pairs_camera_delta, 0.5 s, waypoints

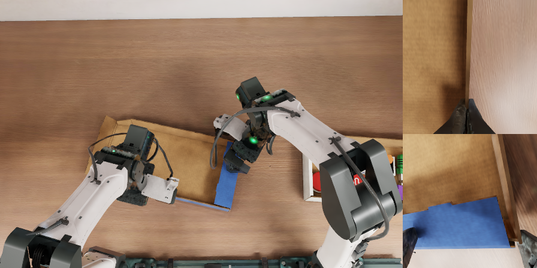R 99 58 872, -27 49 83, 49 -67 56, 94. L -153 144 855, 2 36 93, -23 91 -34, 3. Camera 886, -1 -35 -94

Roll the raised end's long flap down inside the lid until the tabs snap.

R: position x=+8 y=-2 z=+1 rotation rx=-7.1 ry=+13.9 rz=+21.9 grip=-34 | L: position x=-2 y=+5 z=+5 rotation rx=-0.8 ry=-1.1 rz=-0.6 grip=-3
